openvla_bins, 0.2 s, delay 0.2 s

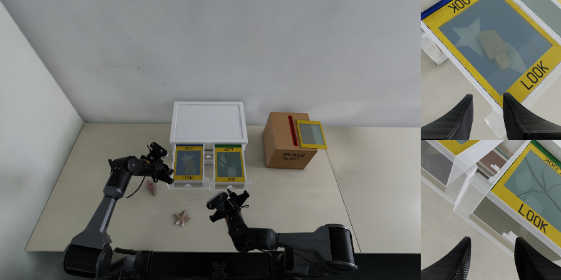R 57 216 870, -16 -34 93, 79 -60 -8, 38. L -168 117 881, 41 16 90, 76 49 -43, 26. Camera 1055, 2 -57 -82

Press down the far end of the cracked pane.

125 114 127 152 151 86 81 167 113 140 131 128 133 36
